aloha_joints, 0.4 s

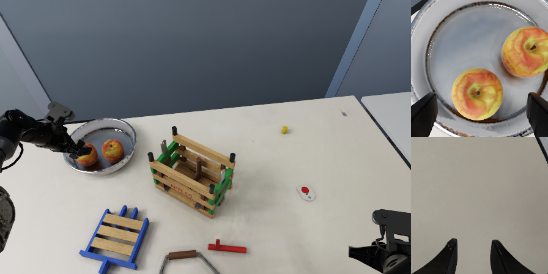R joints 17 41 -22 -40 68 47, 145 -409 139, 39 -46 -79, -41 -86 30, 28. L joints 19 132 -110 -27 54 61, 552 346 109, 45 -29 -84, -58 -81 -4, 83. Camera 0 7 746, 65 -7 -76, -10 -99 0
[0.328, 2.304, -1.918, -0.475, 0.949, 1.069, 0.83, 0.296, 0.717, -0.379, -0.695, 1.192, 0.825, 0.28]

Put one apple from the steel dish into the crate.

[0.353, 2.358, -1.942, -0.486, 0.976, 1.109, 0.84, 0.296, 0.717, -0.379, -0.695, 1.192, 0.825, 0.28]
